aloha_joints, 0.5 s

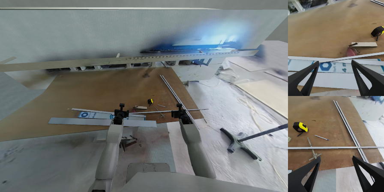R joints 6 -8 0 98 -1 -41 0, 588 -282 174, 77 -6 -64, 2 -99 12, 89. L joints -7 8 -1 -98 -1 39 0, 592 275 178, 79 7 -61, -3 -99 -15, 89. Torso joints -275. Base. Camera 159 59 912, 65 0 -76, 0 -100 0
[-0.116, 0.140, -0.014, -1.709, -0.014, 0.681, 0.000, 0.99, 0.113, -0.148, 0.002, 1.704, -0.018, -0.715, 0.004, 0.99, -0.275, 0.000, 0.000, 0.000]

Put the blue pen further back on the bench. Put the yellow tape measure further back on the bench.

[-0.116, 0.140, -0.014, -1.709, -0.014, 0.681, 0.000, 0.99, 0.113, -0.148, 0.002, 1.704, -0.018, -0.715, 0.004, 0.99, -0.275, 0.025, 0.000, 0.000]
